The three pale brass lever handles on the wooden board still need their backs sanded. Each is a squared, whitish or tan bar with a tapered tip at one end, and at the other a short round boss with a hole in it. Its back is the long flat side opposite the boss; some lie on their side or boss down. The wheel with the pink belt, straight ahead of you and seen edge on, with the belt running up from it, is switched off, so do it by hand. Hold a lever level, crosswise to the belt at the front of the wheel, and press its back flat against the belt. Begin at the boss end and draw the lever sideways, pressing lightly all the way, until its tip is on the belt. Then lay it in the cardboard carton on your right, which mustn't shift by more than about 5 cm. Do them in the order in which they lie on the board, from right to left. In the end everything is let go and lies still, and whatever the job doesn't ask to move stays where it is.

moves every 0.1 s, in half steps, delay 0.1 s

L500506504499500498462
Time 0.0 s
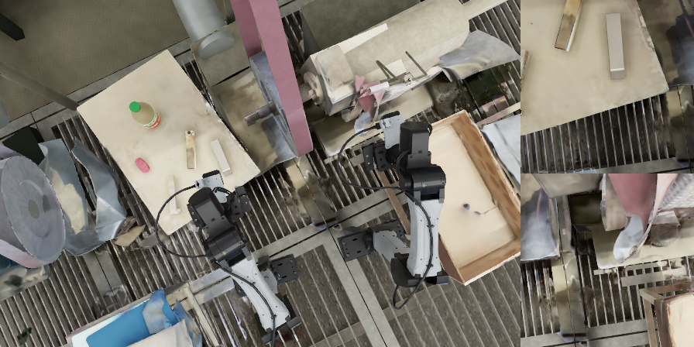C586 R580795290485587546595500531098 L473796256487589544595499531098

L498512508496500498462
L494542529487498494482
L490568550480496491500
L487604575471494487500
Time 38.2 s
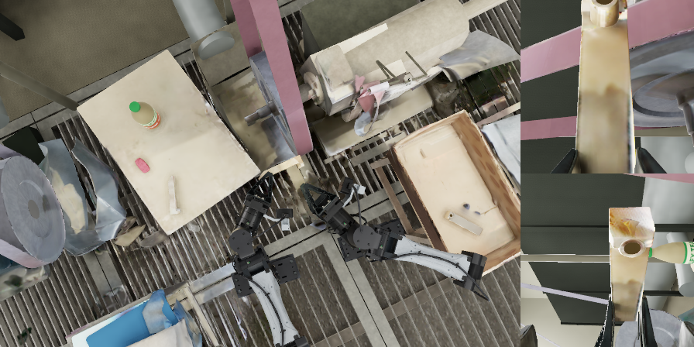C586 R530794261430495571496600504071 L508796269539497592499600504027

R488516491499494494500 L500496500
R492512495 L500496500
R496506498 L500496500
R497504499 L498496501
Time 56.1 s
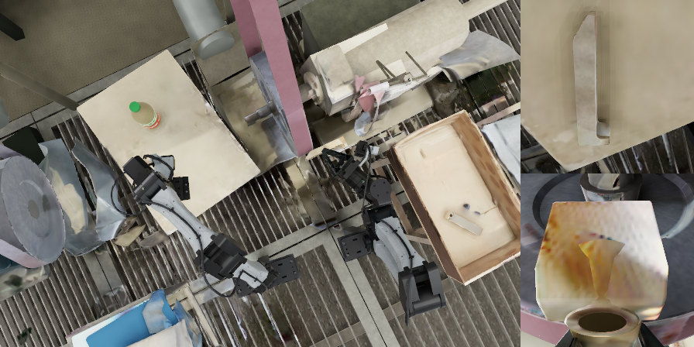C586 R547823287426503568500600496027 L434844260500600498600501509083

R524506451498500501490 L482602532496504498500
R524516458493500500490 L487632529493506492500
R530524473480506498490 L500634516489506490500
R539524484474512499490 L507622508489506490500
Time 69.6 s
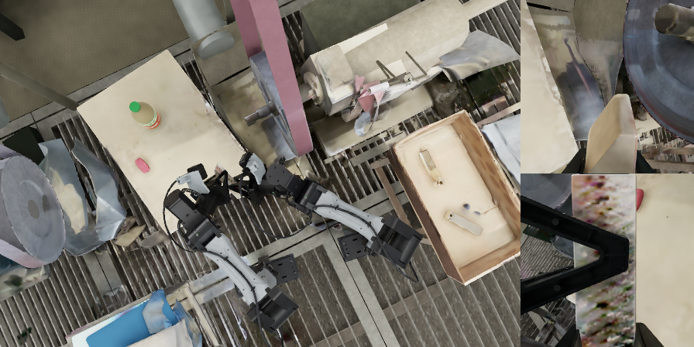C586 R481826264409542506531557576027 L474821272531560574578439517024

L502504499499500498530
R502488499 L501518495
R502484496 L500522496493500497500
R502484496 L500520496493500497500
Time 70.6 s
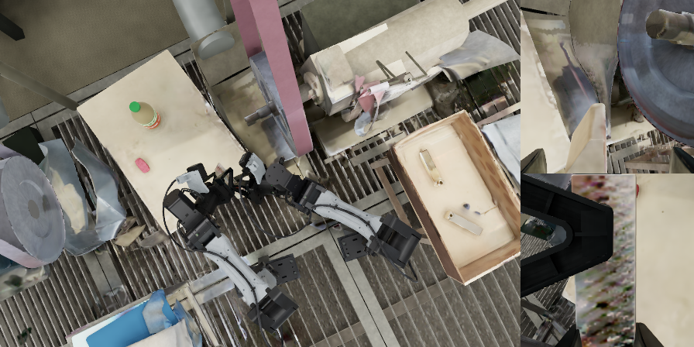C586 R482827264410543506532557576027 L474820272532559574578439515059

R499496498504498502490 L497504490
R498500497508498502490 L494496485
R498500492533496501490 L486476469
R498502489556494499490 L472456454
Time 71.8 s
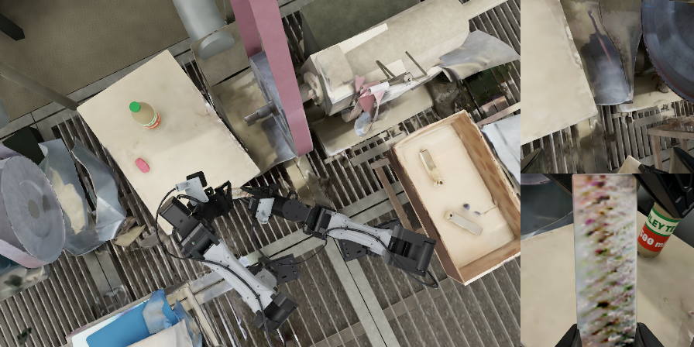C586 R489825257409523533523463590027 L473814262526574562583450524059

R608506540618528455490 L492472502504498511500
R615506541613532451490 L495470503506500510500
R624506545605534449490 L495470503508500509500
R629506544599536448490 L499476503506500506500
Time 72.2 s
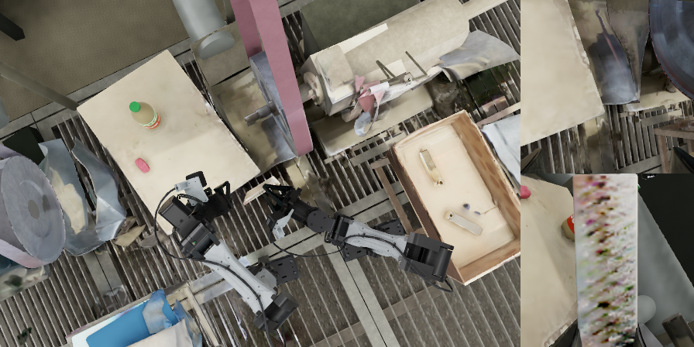C586 R508824260416509553519413545027 L472813262523575562585453524059

R615506545582534451490 L501484502
R602508553568536455490 L501492502
R564510557546528463490
R535512558530520473490
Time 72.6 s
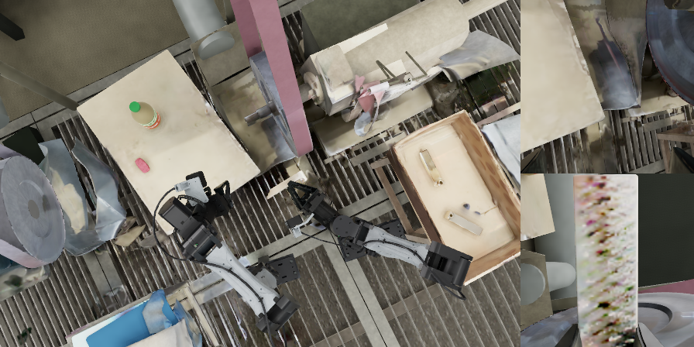C586 R523823264424501564507401511027 L472811262522574563586454523059

R509512550517514481490
R496520540507506484490
R491520528500504488490
R493506523500504493490
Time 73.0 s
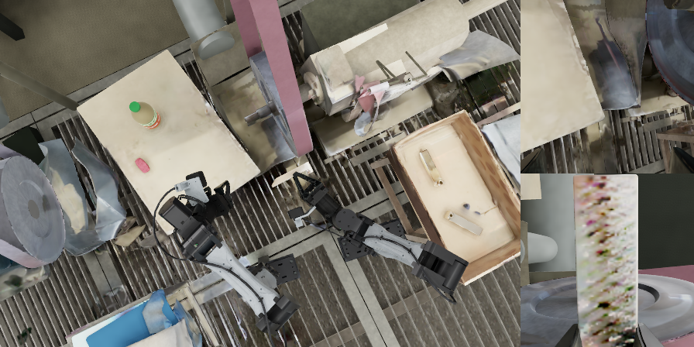C586 R526825271428501569499400501027 L472811262522574563586454523059

R494498517
R495494519
R496494521500506500490
R498494520500506500490
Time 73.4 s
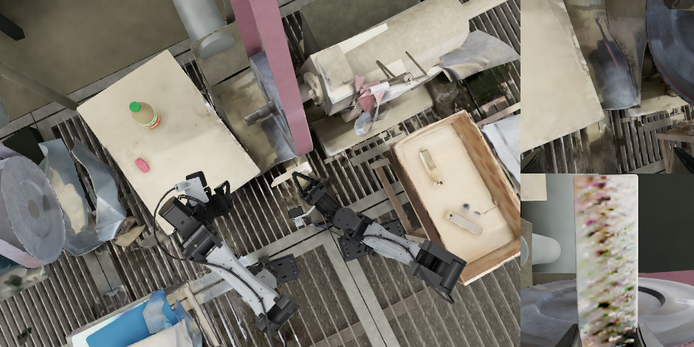C586 R526826271427503568497400501027 L472811262522574563586454523059

R496490516
R497486511
R498490508
R500498504
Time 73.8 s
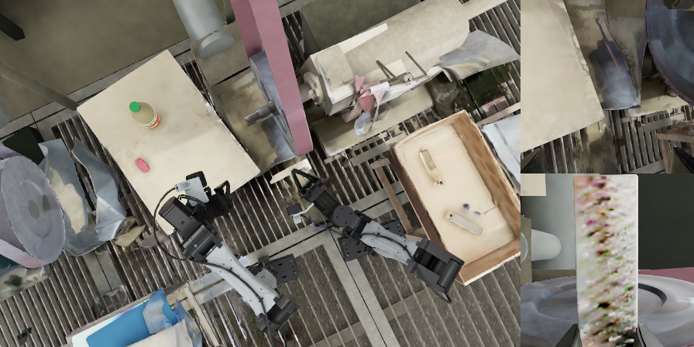C586 R525824273428502570498400501027 L472811262522574563586454523059

hold
hold
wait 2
R500500504500502500490
R499500514
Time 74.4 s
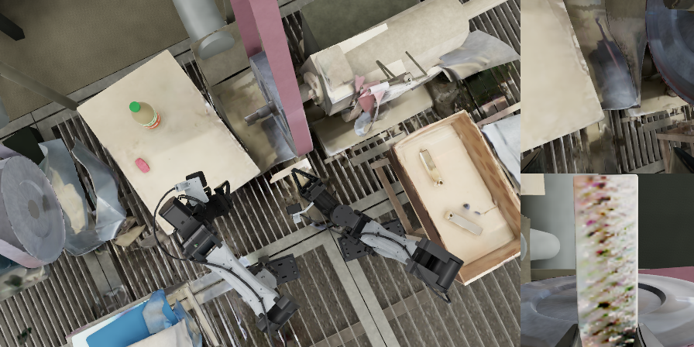C586 R525824273428502570498400501027 L472811262522574563586454523059

R498500520500504500490
R497500518
R493500511
R493500509
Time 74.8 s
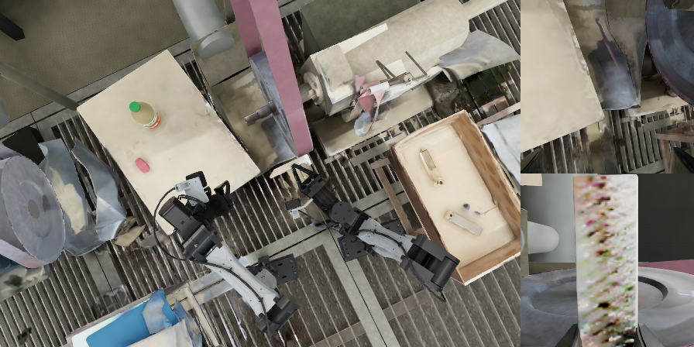C586 R525824277431502572498400501027 L472811262522574563586454523059

R492500507
R493500504
R495500503
R496500498
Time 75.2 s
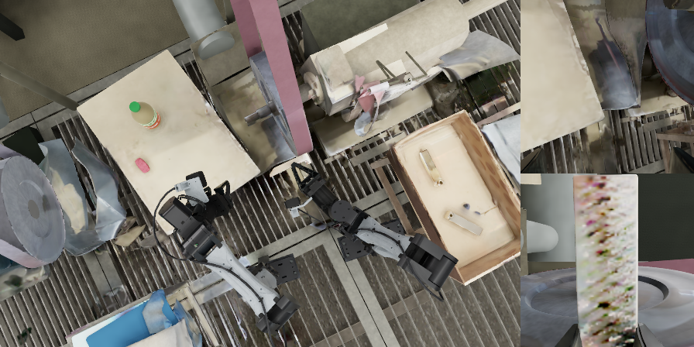C586 R525824277431502572498400500027 L472811262522574563586454523059

R497500495
R499500491
R501500490
R502500487
R501500490
R499500491
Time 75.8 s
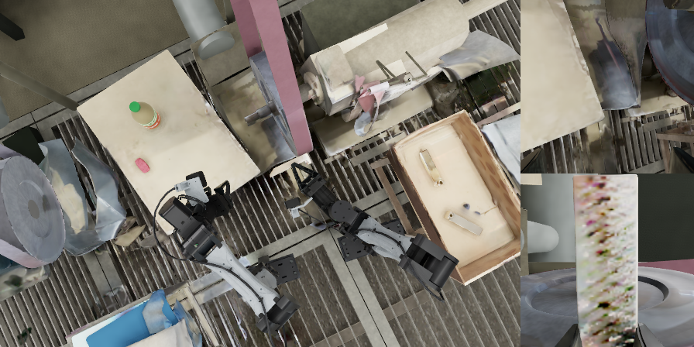C586 R525824277431502572498400501027 L472811262522574563586454523059

R500500493
R498500492
R498502497
R496502498
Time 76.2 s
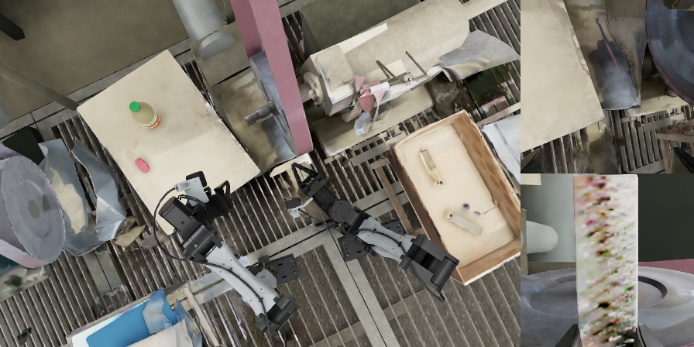C586 R525824277431502572498400500027 L472811262522574563586454523059

R496502498
R496502500
R494502501
R495502503
R495502503
R495502503
R498502504
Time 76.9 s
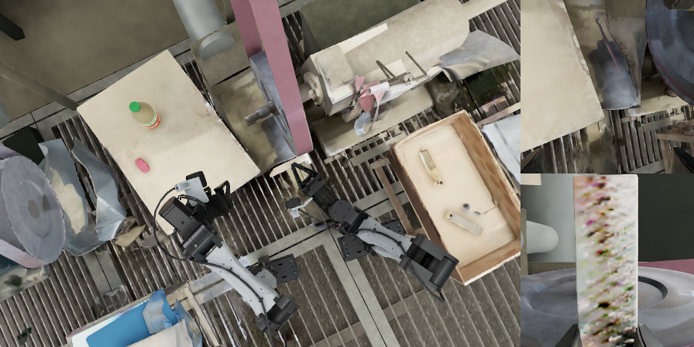C586 R525824277431502572498400500027 L472811262522574563586454523059

R505502509
R513504511
R526506512497502499490
R538506512497506499490
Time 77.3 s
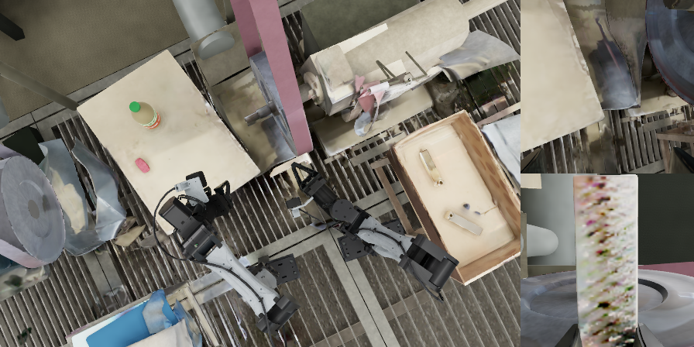C586 R525824277429502570498400500027 L472811262522574563586454523059

R550508517497512499490
R558510523497516499490
R559520525496516498490
R555528526495512496490
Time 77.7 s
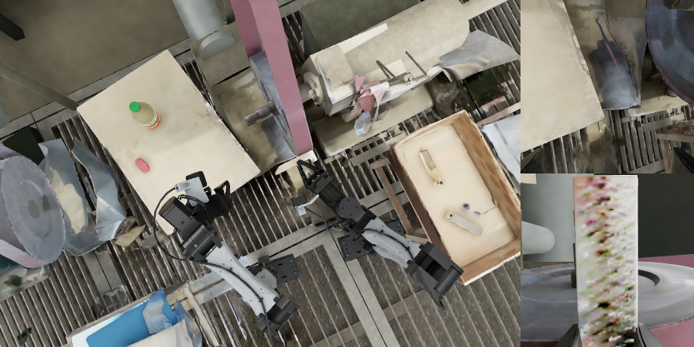C586 R530822279429500571500400500027 L472811262522574563586454523059

R555534526492512495490
R559536525491514493490
R564536529491516493490
R564538529491516493490
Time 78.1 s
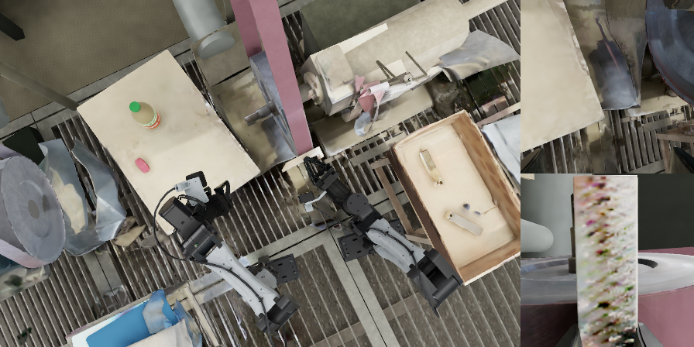C586 R535822282429500570500400500027 L472811262522574563586454523059

R561538529491516493490
R564540529490516494490
R566540526490518494490
R566540526490518494490
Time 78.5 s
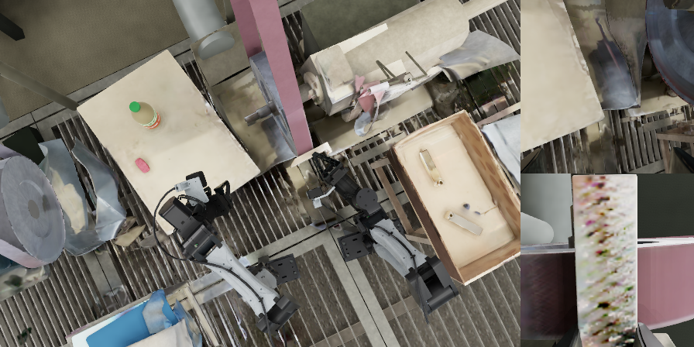C586 R541822285429500570500400500027 L472811262522574563586454523059

R563540520490518494490
R555540514490514494490
R545540508490514494490
R534540506491510496490
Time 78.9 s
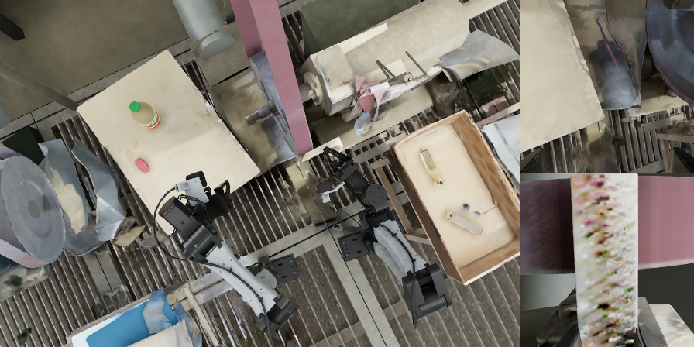C586 R549822288433501574499400501027 L472811262522574563586454523059

R527540507491508496490
R527540507491508496490
R528542509490508494490
R526540508490510494490
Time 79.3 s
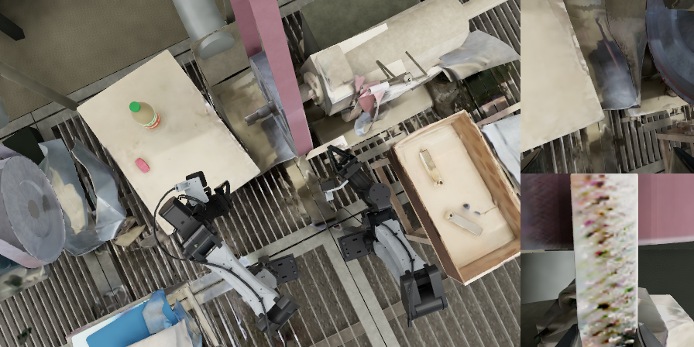C586 R551823289433501574499400501027 L472811262522574563586454523059

R523538507490510494490
R523536507491510496490
R522536506491510496490
R519536505491510496490
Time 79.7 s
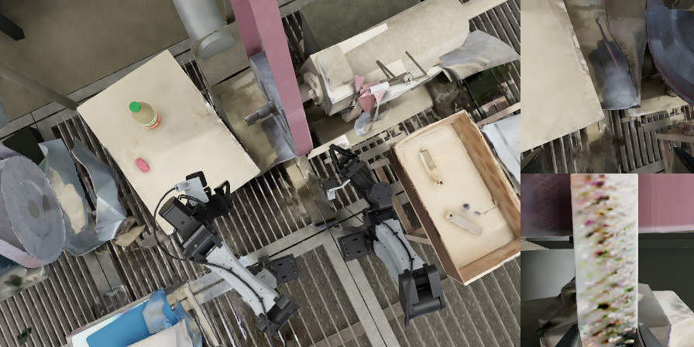C586 R552823290433502574499400501027 L472811262522574563586454523059

R519536505491510496490
R517536506491510496490
R500500500500500500490
hold
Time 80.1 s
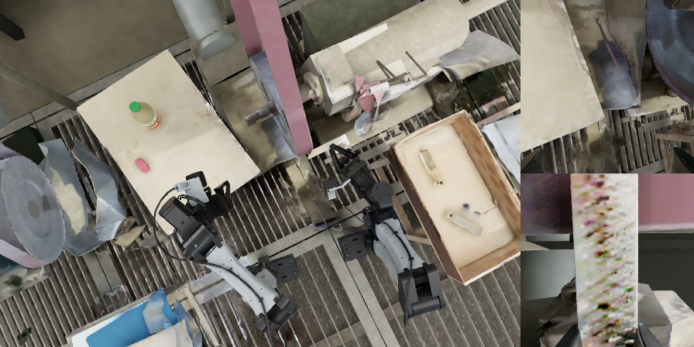C586 R552823290433502574499400501027 L472811262522574563586454523059

hold
hold
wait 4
R504500495
R506500490
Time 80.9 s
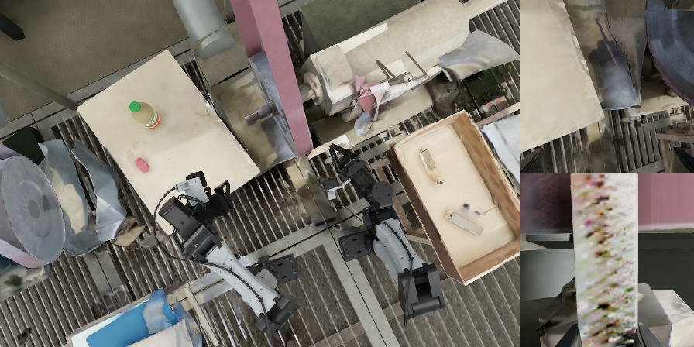C586 R552823290433502574499400502027 L472811262522574563586454523059

R513500471
R520504455
R529508459496500500490
R533514469491502501490
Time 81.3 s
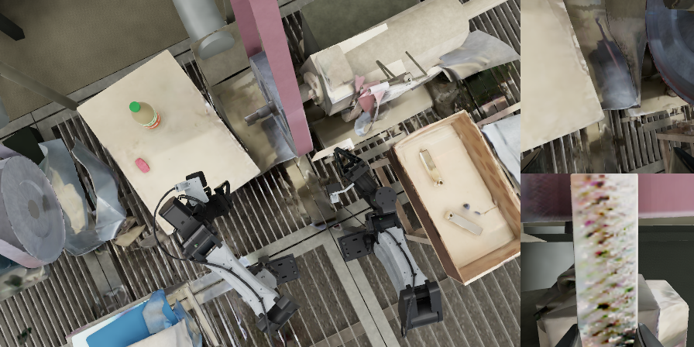C586 R556821287436501576499400501027 L472811262522574563586454523059

R549516492478512502490
R565512508469520502490
R587494518463530508490
R601462521465538512490
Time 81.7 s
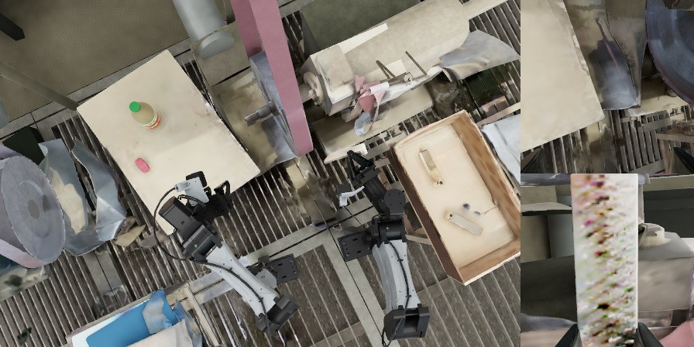C586 R568827286447517583499402519027 L472811262522574563586454523059

R609456512463544515490
R611464503457548518490
R616478491453554523490
R618486483454558528490
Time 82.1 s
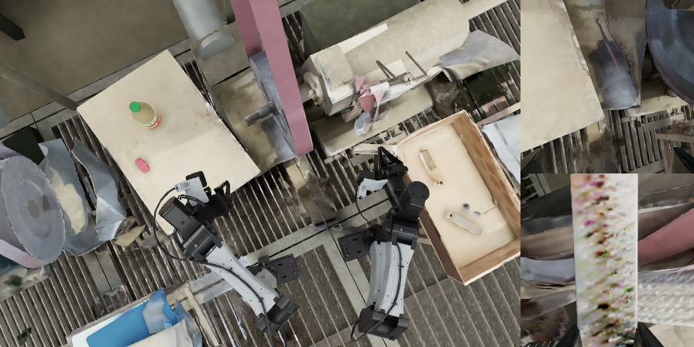C586 R589825286474539588515411544027 L472811262522574563586454523059

R621488472455562529490
R619490466454564532490
R618492460456564536490
R618496455460566538490
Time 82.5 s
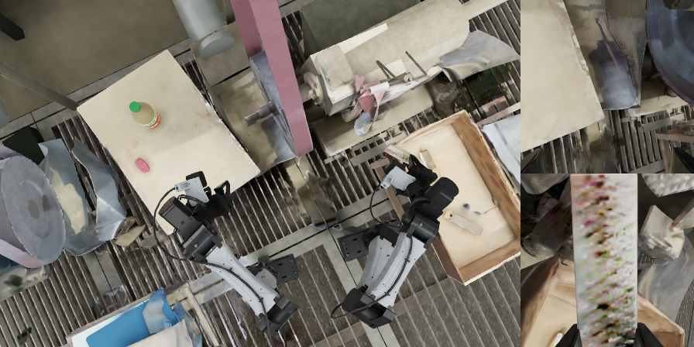C586 R613825278503568574551436557027 L472811262522574563586454523059

R617498451462566541490
R616500449463566543490
R620500452467568546490
R622504451468568547490
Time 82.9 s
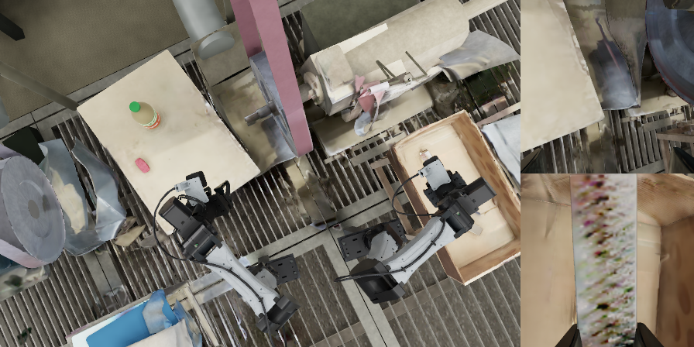C586 R634826268511586549583465543027 L472811262522574563586454523059

R619526457472568547490
R615552462475566548490
R587598474481554542490
R563628481487544536490
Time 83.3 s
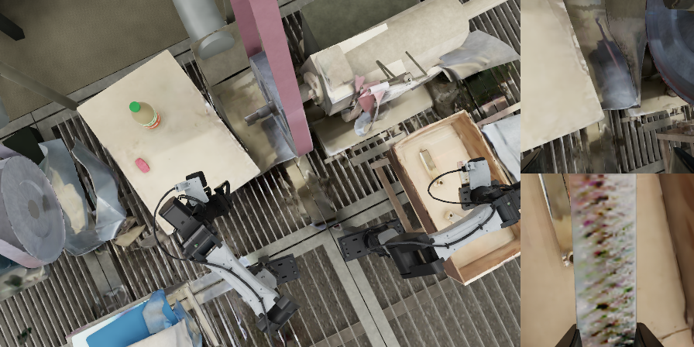C586 R656833261506595530598489514027 L472811262522574563586454523059

R528644493496528528490
R496660493498518527490
R468654493499510529490
R460638496501506525490
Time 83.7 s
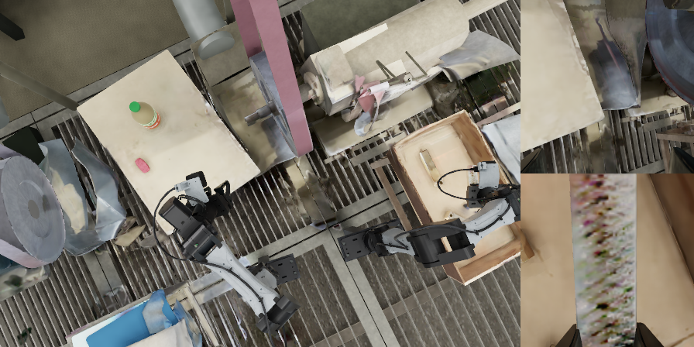C586 R665855260506596526600493504027 L472811262522574563586454523059

R460606496503504521490
R460582496502504520490
R459558497502504520490
R462542499502502520490
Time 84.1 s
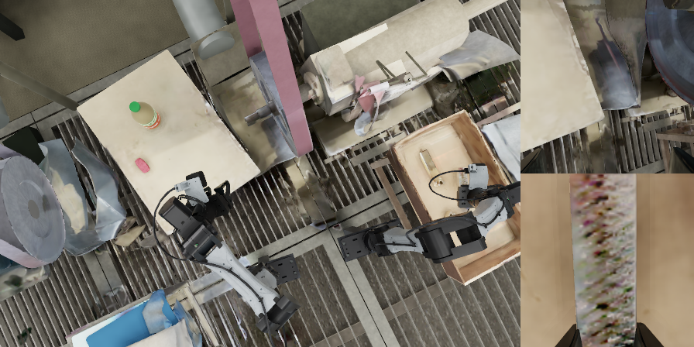C586 R665866260506597525600494502027 L472811262522574563586454523059

R462532499504502519490
R462530499504502519490
R463528501504502519490
R462528499504502519490
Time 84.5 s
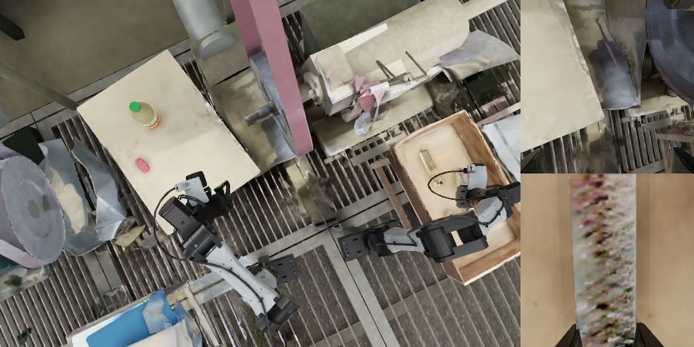C586 R664867260505597525600494502027 L472811262522574563586454523059

R462528499504502519490
R466522502505502516490
R479510503504500511490
R489502504503500505490
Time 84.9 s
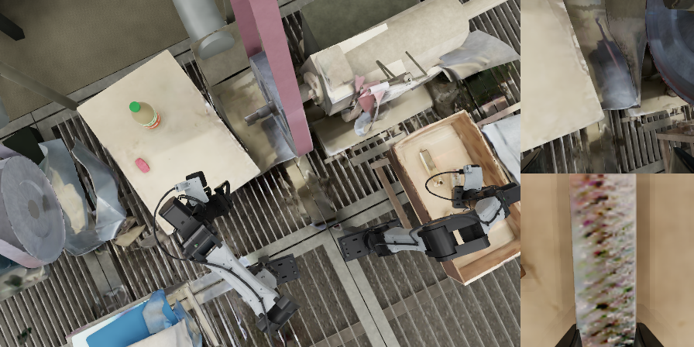C586 R661870259500597526600500501027 L472811262522574563586454523059

R492502502
R496500500
R496500500
R500500500
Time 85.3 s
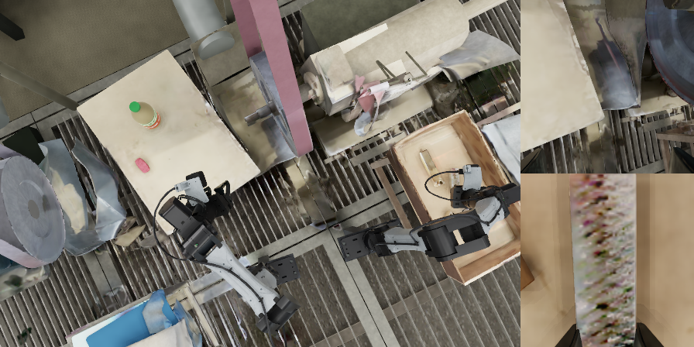C586 R660870260499596527600501501027 L472811262522574563586454523059

R500500500500500500540
R500500500500500500540
R500500500500500500536
R501500497497500499508
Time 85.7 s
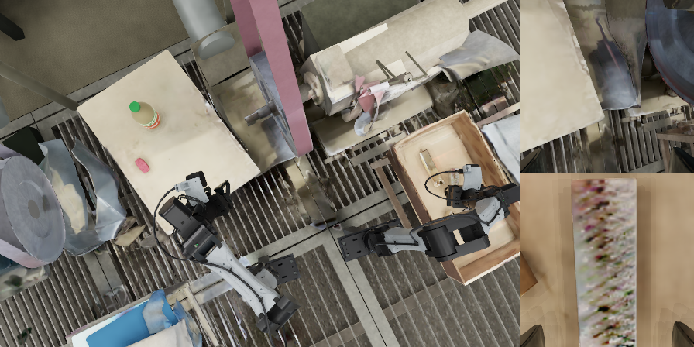C586 R660870260498596528600502501066 L472811262522574563586454523059

R502500496
R502500496
R502500496
R502500496
R502486496
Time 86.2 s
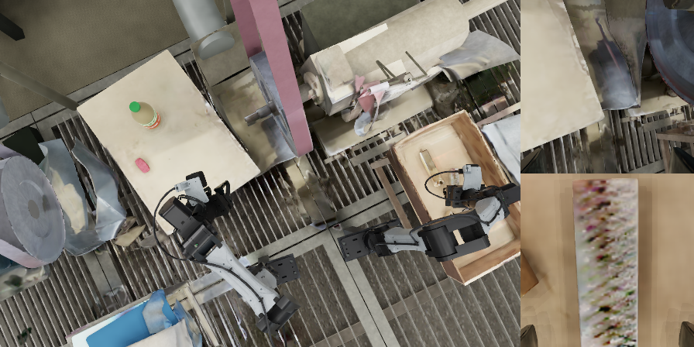C586 R660870260498596528600502501071 L472811262522574563586454523059

R503472498
R508418502
R520364507504500491500
R532326514507500484500
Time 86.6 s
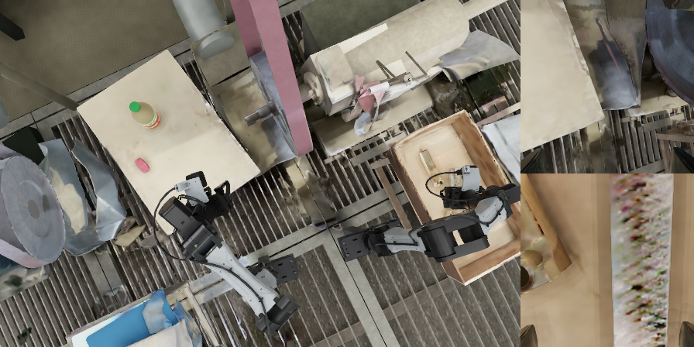C586 R656862258491597524600509501071 L472811262522574563586454523059

R534320514508500481500
R527344510507500484500
R521366508506500487500
R517398506506500490500
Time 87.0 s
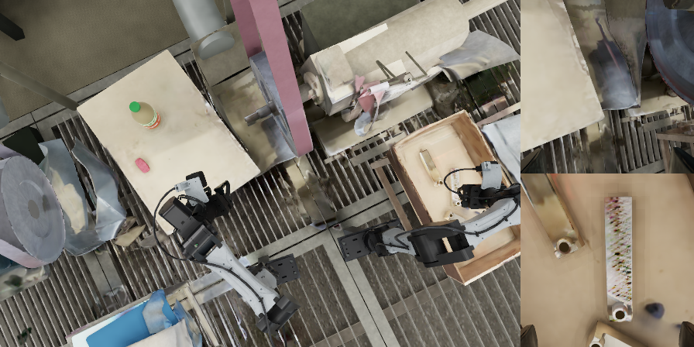C586 R659836259494597525600506501071 L472811262522574563586454523059

R516420507504500491500
R512450504504500491500
R512470504503500493500
R508484502
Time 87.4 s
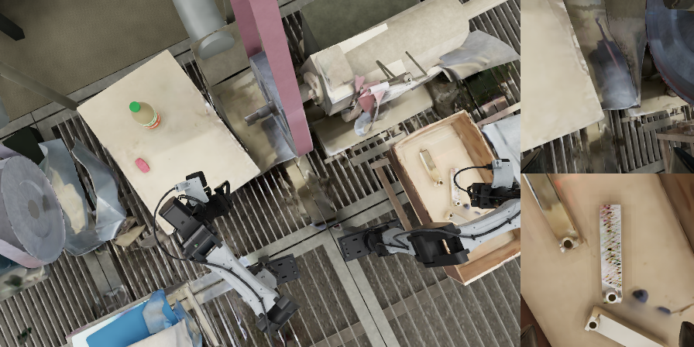C586 R660827259497596526600503501071 L472811262522574563586454523059

R509486504
R509490504
R507490503
R508490502
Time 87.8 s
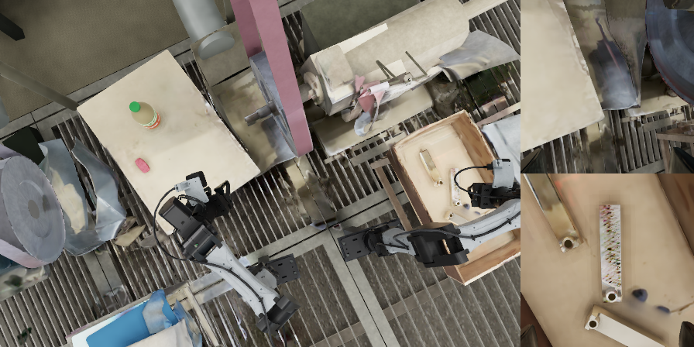C586 R660826260497596526600502501071 L472811262522574563586454523059

R507494503
R504496502
hold
hold
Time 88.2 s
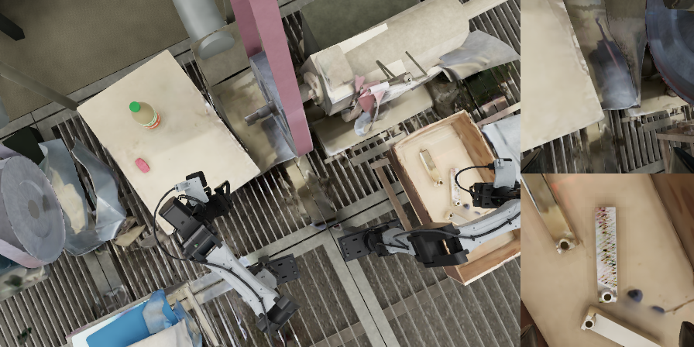C586 R660825260499596527600501501071 L472811262522574563586454523059

hold
hold
hold
hold
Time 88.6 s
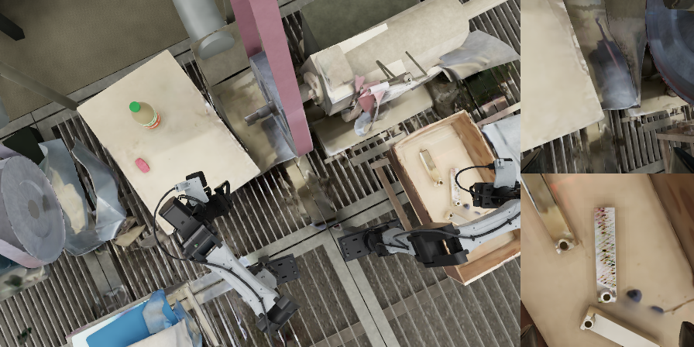C586 R660825260499596527600501501071 L472811262522574563586454523059

hold
hold
hold
hold
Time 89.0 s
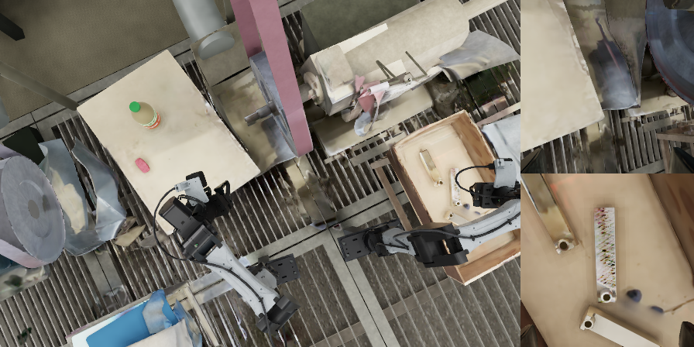C586 R661825260499596527600501501071 L472811262522574563586454523059

hold
hold
hold
hold
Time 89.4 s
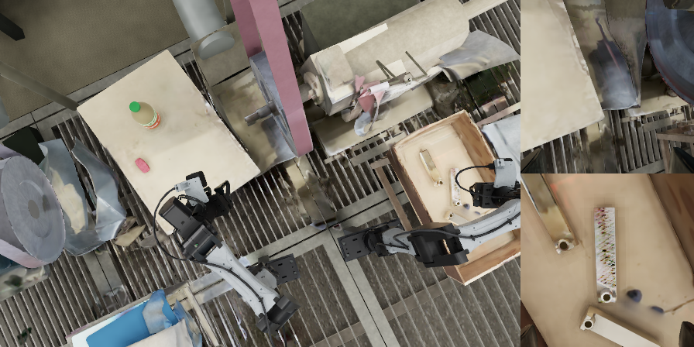C586 R661825260499596527600501501071 L472811262522574563586454523059

done
